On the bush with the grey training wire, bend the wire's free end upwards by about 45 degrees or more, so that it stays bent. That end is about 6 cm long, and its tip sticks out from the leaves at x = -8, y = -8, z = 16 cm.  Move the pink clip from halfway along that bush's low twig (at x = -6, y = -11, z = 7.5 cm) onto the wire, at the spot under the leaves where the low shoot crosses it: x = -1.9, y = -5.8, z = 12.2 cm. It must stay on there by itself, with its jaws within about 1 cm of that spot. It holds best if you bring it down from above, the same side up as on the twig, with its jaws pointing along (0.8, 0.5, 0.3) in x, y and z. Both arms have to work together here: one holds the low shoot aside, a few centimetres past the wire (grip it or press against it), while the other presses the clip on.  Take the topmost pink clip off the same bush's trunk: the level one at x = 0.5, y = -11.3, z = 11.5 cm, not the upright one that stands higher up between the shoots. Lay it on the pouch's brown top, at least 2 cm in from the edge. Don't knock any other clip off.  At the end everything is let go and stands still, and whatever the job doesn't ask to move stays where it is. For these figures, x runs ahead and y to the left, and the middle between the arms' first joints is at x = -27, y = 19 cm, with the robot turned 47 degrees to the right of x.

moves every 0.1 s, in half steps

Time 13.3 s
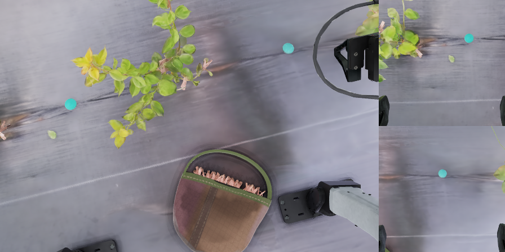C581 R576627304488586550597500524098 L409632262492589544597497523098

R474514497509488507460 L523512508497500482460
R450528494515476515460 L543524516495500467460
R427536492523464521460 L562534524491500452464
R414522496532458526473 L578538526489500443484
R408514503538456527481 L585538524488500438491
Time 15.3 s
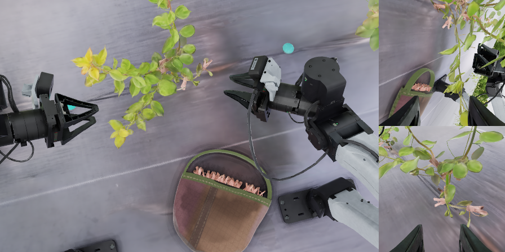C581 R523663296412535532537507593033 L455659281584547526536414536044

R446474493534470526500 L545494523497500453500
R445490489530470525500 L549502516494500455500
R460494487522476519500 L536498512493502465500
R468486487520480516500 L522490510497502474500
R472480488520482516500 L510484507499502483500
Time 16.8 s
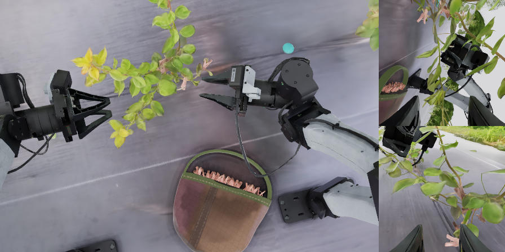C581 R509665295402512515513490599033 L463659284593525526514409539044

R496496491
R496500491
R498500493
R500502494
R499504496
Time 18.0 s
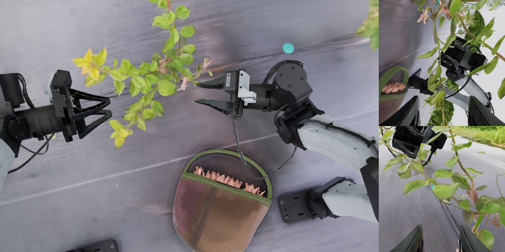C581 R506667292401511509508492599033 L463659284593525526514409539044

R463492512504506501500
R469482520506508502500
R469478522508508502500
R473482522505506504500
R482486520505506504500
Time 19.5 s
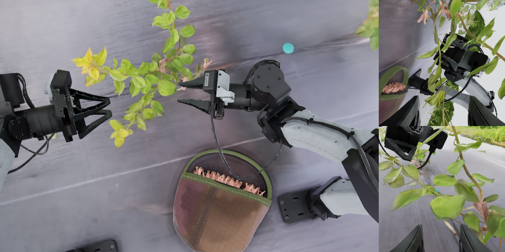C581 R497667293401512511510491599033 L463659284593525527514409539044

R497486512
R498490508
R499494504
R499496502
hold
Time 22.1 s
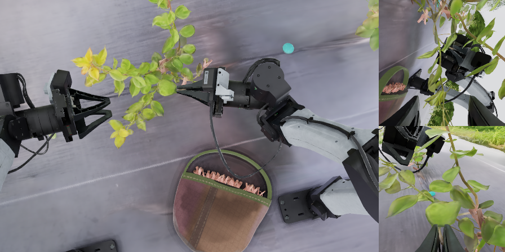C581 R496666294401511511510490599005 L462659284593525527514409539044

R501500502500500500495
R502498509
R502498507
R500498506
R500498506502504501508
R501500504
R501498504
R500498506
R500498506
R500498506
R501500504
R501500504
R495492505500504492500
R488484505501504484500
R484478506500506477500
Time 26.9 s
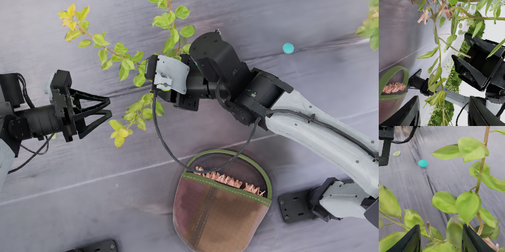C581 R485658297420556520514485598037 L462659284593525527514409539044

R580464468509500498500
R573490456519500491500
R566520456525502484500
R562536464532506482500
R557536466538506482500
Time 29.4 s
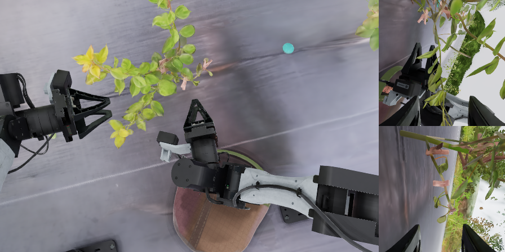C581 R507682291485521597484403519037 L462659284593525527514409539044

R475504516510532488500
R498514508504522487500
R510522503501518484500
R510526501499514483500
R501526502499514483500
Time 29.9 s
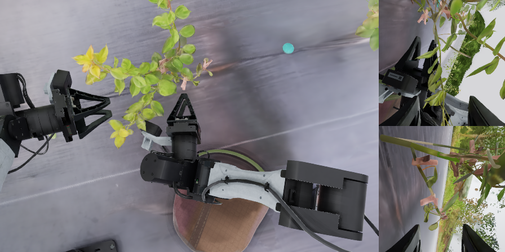C581 R501680294501515599485402515037 L462659284593525527514409539044

R501524502498512485500
R506524502498512485500
R508524502497512482500
R505522504497512482500
R512520501496510484500
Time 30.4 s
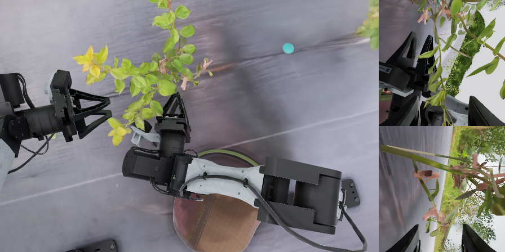C581 R496682296510514599484402515037 L462659284593525527514409539044

R521518498496506484500
R526518495496504486500
R524516496497502487500
R519514497497500489500
R518514497497500489500
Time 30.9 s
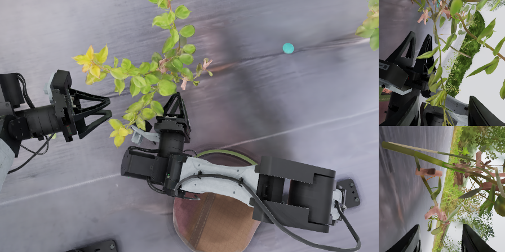C581 R496682295512514598483403516037 L462659284593525527514409539044

R518514497497500489500
R516512496496500491500
R511510497498500493500
R507506498
hold
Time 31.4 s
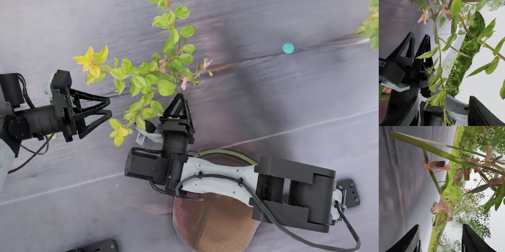C581 R499684295513514598478404517037 L462659284593525527514409539044

hold
hold
hold
R500500515
R501502525
R499502525
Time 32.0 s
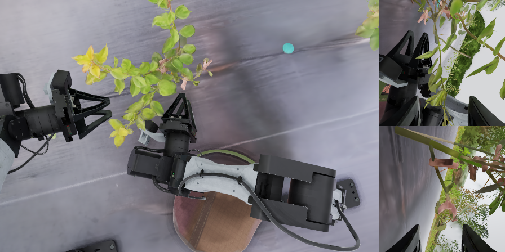C581 R500686296514514598476404517037 L462659284593525527514409539044

R494494527
R487490523500498508500
R488492521498496508500
R489492524498496508500
R489492518498496508500
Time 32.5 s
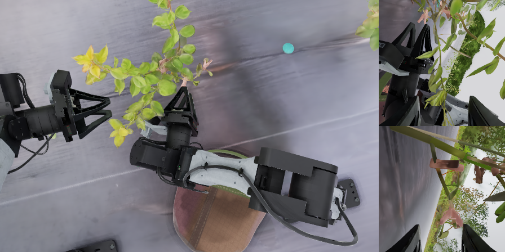C581 R501687300514514598475405517037 L462659284593525527514409539044

R489490518498500508500
R489490518498504508500
R489490518498506508500
R488492513498514506500
R493500509497520503500
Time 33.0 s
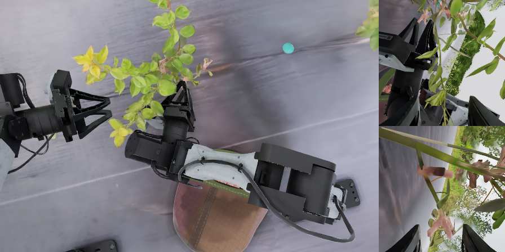C581 R500685303517514597479404518037 L462659284593525527514409539044

R501506502496528499500
R519504497497532495500
R533502495498526491500
R538496492499518489500
R535492493499510489500
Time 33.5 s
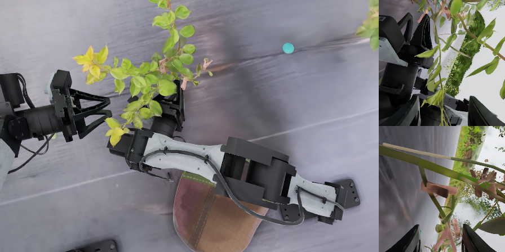C581 R497687303530517594485404522037 L462659284593525527514409539044

R528490496498506491500
R515492498500504494500
R510494501
R504496501
hold
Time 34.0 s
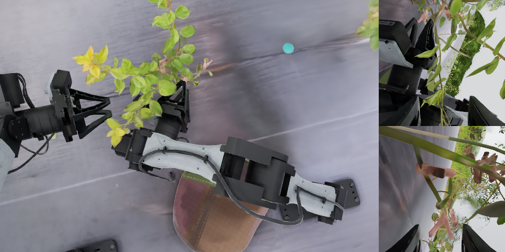C581 R500685303533516593484404522037 L462659284593525527514409539044

hold
R499502502
hold
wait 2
R499500502500500500494
R498500501500500500494
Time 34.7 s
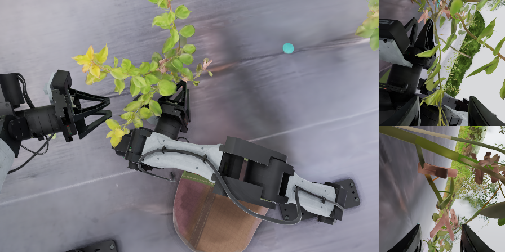C581 R500685303533516593483404522034 L462659284593525527514409539044

R498500501500498500488
R498500501500498500488
R500500500499500502488
R502500501499500502488
R504500499499500502490
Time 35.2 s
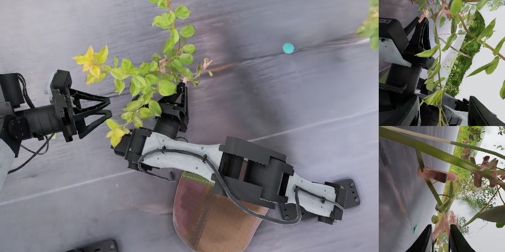C581 R499685303532514594481404521014 L462659284593525527514409539044

R504500499499500502491
R504504499497502503494
R507508498493504504495
R507508498493504504495
R507508498493504504495
R505508497493504504495
R507508498493504502504
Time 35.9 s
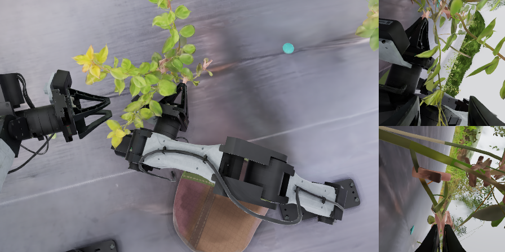C581 R499685303531513594481404519007 L462659284593525527514409539044

R507508498493504502500
R504506499495502503500
R504506499494502500500
R504506499
R504506499
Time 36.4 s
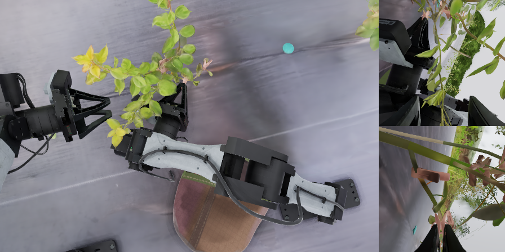C581 R499685303532514594484403520007 L462659284593525527514409539044

R504506499
R504506499
R502496501
R499484502
R497478503
R496472505
R495468505
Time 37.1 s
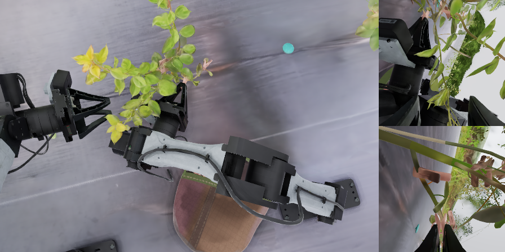C581 R499685303533518593484404524007 L462659284593526527514409539044

R494462507
R492458506505498497500
R490454507509496498500
R495454505511496497500
R499452504513496497500
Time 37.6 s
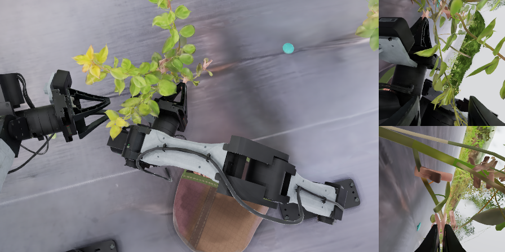C581 R499684303534521592484405528007 L462659284593526527514409539044

R496450505513496497500
R494450507513496497500
R494450507513496497500
R495452505513496497500
R494454507515494498500
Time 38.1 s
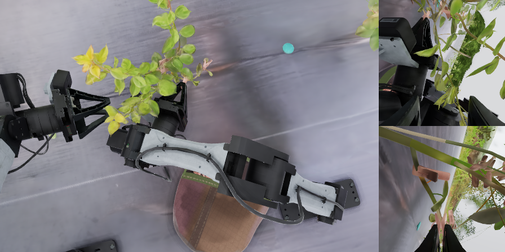C581 R499684303535522591484406529007 L462659284593526527514409539044

R494454507515494498500
R494454507515494498500
R495456505515494498500
R495460505515496500500
R495460505515496500500
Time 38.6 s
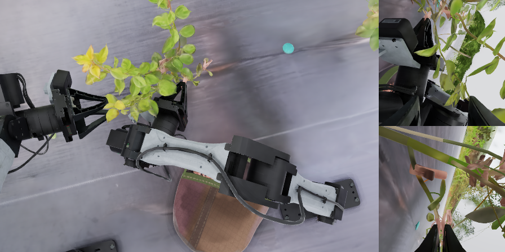C581 R499683303534522591483406529007 L462659284593526527514409539044

R495462505515496500500
R495466505513496499500
R493472504512496503500
R491478504509496505500
R491484502507498506500
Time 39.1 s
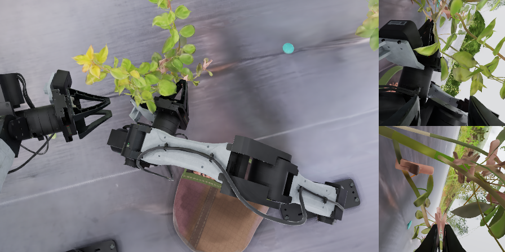C581 R500680304534518592479406526007 L462659284593526527514409539044

R491488502506498508500
R491490502506498508500
R492492500504500507500
R494490500504500507500
R494490500505500505500
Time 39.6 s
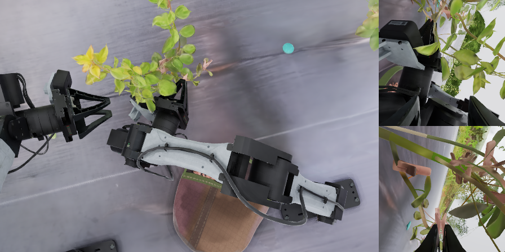C581 R499680304533517593480405525007 L462659284593526527514409539044

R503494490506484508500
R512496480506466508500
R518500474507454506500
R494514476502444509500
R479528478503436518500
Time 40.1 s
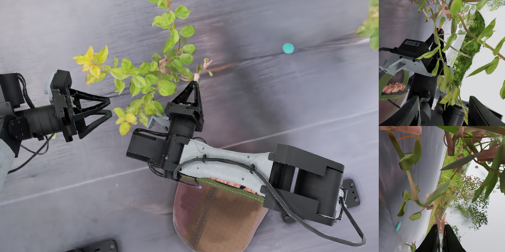C581 R506676302524513596476405519007 L462659284593526527514409539043

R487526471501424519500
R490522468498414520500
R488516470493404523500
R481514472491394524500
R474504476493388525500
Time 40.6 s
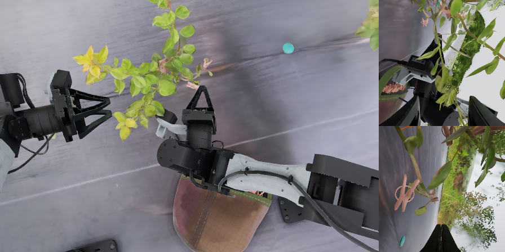C581 R510676300507515599484402515001 L462659284593526527514409539043

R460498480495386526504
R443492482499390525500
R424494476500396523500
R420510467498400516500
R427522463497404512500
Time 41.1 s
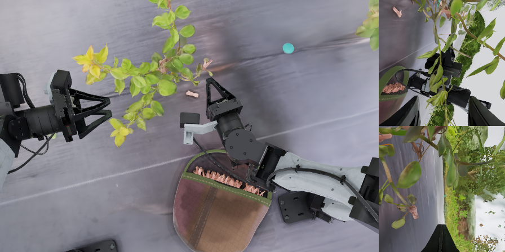C581 R513670303461511591501401513000 L462659284593526527514409539043

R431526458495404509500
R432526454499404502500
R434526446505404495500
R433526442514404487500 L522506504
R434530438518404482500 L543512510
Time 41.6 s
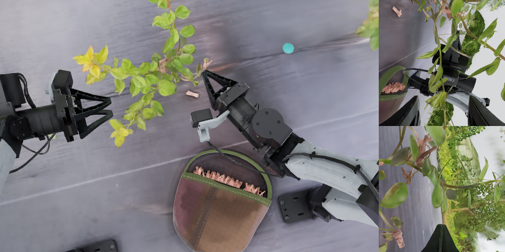C581 R510667305434506575503401511000 L464660284593525526514409540043

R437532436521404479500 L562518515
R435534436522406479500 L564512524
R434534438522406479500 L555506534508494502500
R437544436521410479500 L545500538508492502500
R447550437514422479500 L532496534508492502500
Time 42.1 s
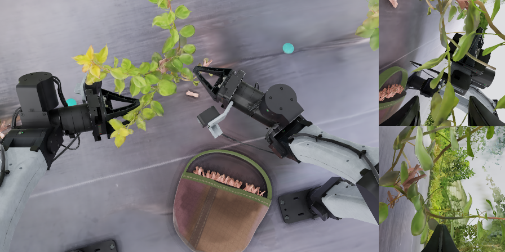C581 R505661306413501550497400497000 L477664285594526522515410541043

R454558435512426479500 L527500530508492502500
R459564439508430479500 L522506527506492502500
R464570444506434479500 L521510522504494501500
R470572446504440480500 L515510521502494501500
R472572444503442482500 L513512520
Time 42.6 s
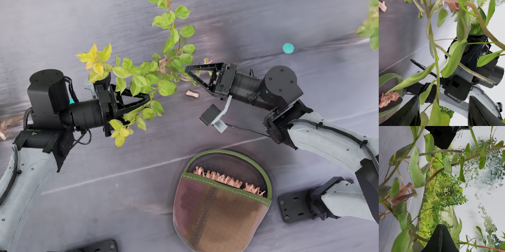C581 R501659305405502532493401486000 L482663287594526524515409539043

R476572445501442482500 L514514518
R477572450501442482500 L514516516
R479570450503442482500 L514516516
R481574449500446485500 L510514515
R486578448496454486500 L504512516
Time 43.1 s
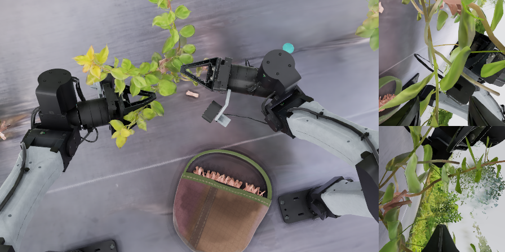C581 R499658304402505519491403479000 L485664288594526524515409539043

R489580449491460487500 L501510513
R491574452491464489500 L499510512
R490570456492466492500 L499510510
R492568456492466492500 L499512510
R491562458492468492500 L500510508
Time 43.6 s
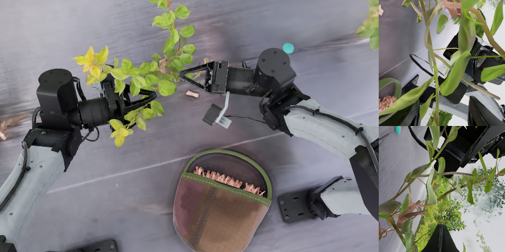C581 R498663303401508513489403480000 L485664289593526525514409539043

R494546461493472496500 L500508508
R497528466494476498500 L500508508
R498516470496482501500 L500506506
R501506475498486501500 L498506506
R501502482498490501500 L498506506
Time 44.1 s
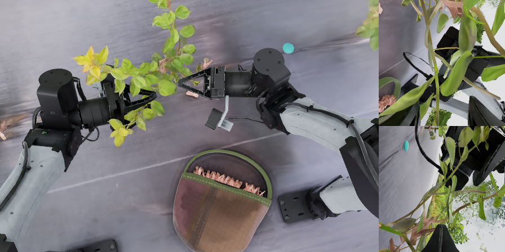C581 R497667300401510505489403480000 L485664289594525525514409540043

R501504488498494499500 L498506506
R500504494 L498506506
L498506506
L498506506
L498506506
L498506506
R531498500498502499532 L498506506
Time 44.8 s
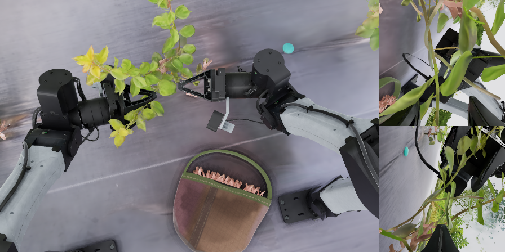C581 R497667298400510501490402481006 L485664289594525525514409540043

R560496500498502499532 L498506506
R560492500500500500520 L498506506
R553482496493500502500 L498506506
R543484489485502502500 L498506506
R535498485467506499500 L498506506
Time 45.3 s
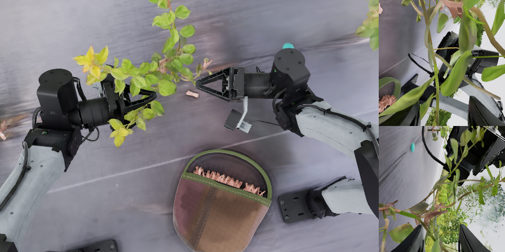C581 R508668299401511505489402486032 L485664289594525525514409540043

R530504490457510498500 L498506506
R523506494451514498500 L498506506
R520510495446516499500 L498506506
R521510500444518499500 L498506506
R522510502444520499500 L498506506
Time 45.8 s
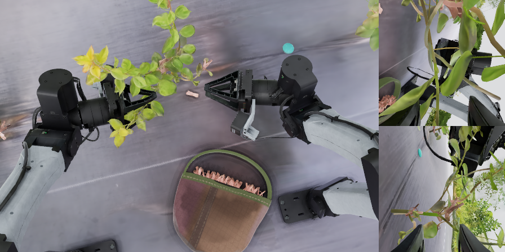C581 R512672297401514509487402516032 L485664289594525525514409540043

R522508504442522498500 L498506506
R522510504442522498500 L498506506
R522512504442522498500 L498506506
R522514504443522496500 L498506506
R520518504441522496500 L498506506
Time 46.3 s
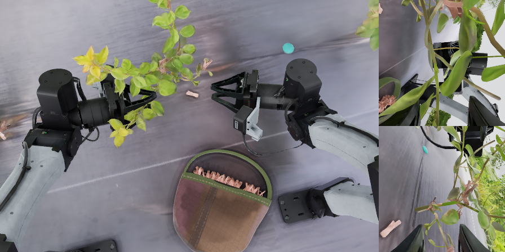C581 R516675296403520514489413547032 L485664289594525525514409540043

R517518505443520496500 L498506506
R515522506443522496500 L498506506
R513526506441522496500 L498506506
R509526507443526496500 L498506506
R504528507443528496500 L498506506
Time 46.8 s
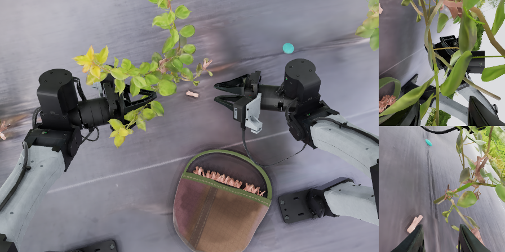C581 R518680297406527519495432573032 L485664289594525525514409540043

R500530508445530495500 L498506506
R497532510445530495500 L498506506
R493536510443530494500 L498506506
R490542512443530494500 L498506506
R490542514443530494500 L498506506
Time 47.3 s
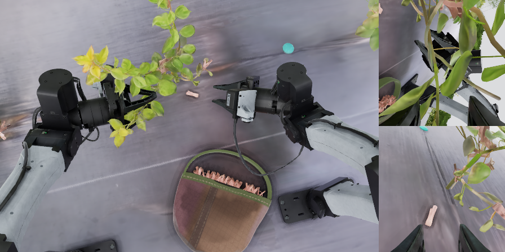C581 R517686297410537524507458591032 L485664289594525525514409540043

R487536517445530495500 L498506506
R490518520461524497500 L498506506
R488512521467522499500 L498506506
R489512518469520498500 L498506506
R487514515469518498500 L498506506
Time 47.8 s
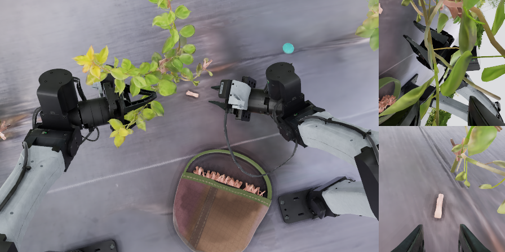C581 R516692298415546525518481597032 L485664289594525525514409540043

R490506514478514498500 L498506506
R490504514480514498500 L498506506
R490506514480514498500 L498506506
R488508513477514500500 L498506506
R487510515475516499500 L498506506
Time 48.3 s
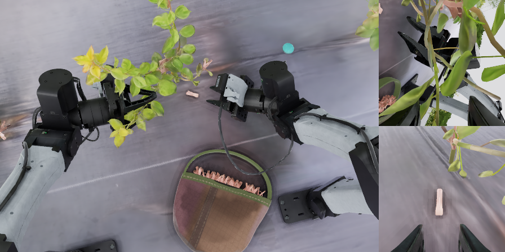C581 R515695299417550525525494597032 L485664289594525525514409540043

R488504513482512499500 L498506506
R490496512487508501500 L498506506
R493492510494504500500 L498506506
R493492509 L498506506
R493492509 L498506506
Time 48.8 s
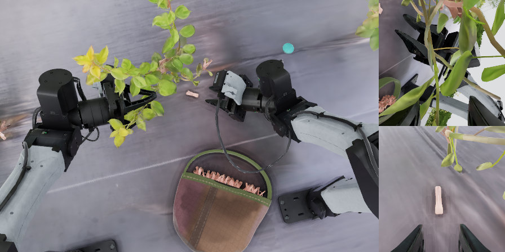C581 R515696299418553524528500596032 L485664289594525525514409540043

R493490509 L498506506
R493492509 L498506506
R496496505 L498506506
L498506506
L498506506
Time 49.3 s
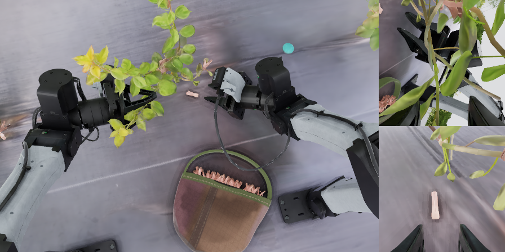C581 R514695301418552525529500596032 L485664289594525525514409540043

L498506506
L498506506
L498506506
R485510500 L498506506
R475520499502496501500 L498506506
R477518500 L498506506
R477510506505496504500 L498506506
